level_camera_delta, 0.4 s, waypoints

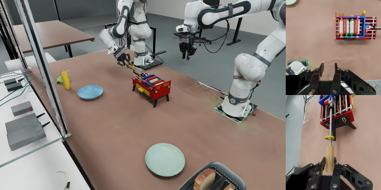R -124 652 1464, 58 81 0, -70 51 -50, 25. L 295 467 1179, 0 100 0, -59 0 80, 32. Camera 806, 0 55 84, 100 0 0

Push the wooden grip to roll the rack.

R487498517501499499475 L500500500499499499499
